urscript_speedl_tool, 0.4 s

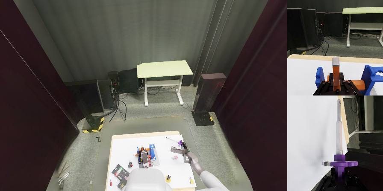R 358 1320 581, 4 64 77, 20 -76 62, 20. L -53 1217 496, -18 26 95, 98 0 18, 14. Camera 1386, -2 71 71, 100 3 0

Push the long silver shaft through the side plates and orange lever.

speedl(in_tool([0.090, 0.062, -0.089, 0.16, 0.57, -0.24]), a=5) # right
rq_move(255) # right
speedl(in_tool([0.000, 0.000, 0.000, 0.00, 0.00, 0.00]), a=5) # left
rq_move(255) # left
